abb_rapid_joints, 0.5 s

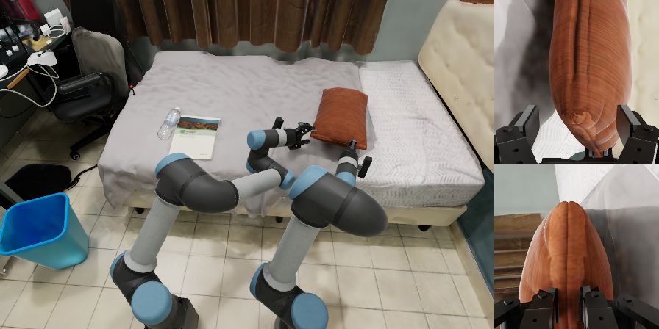R joints -215 -66 118 -221 -73 87, 664 -464 615, 94 -30 -18, -17 6 -98, 13. L joints -221 -48 78 -191 -110 -84, 692 -286 626, 45 -84 -29, 13 -26 96, 60. Camera -211 -69 1475, 64 4 -76, 7 -100 0
T_ROB_R: MoveAbsJ [-215.1,-66.2,117.6,-220.7,-73.2,87.0], vmax, fine, tool0;
T_ROB_R: g_MoveTo 13.5;
T_ROB_L: MoveAbsJ [-220.9,-48.3,77.8,-191.3,-110.2,-83.5], vmax, fine, tool0;
T_ROB_L: g_MoveTo 59.5;

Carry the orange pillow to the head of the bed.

T_ROB_R: MoveAbsJ [-215.1,-66.1,117.6,-220.6,-73.2,87.0], vmax, fine, tool0;
T_ROB_R: g_MoveTo 0.0;
T_ROB_L: MoveAbsJ [-221.4,-46.3,75.0,-190.5,-109.8,-83.7], vmax, fine, tool0;
